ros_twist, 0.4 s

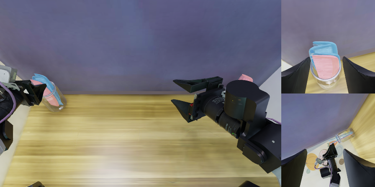R 281 -108 278, 80 44 -40, -44 -1 -90, 65. L 368 375 195, 96 -23 -14, -23 -97 -5, 58. Camera 1 3 717, 53 0 -85, 0 -100 0

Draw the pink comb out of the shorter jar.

right_twist: {linear: {x: 0.000, y: 0.000, z: 0.000}, angular: {x: 0.00, y: 0.00, z: 0.00}}
right_gripper: {position: 0.064}
left_twist: {linear: {x: 0.001, y: 0.001, z: 0.000}, angular: {x: 0.00, y: 0.00, z: 0.00}}
left_gripper: {position: 0.055}
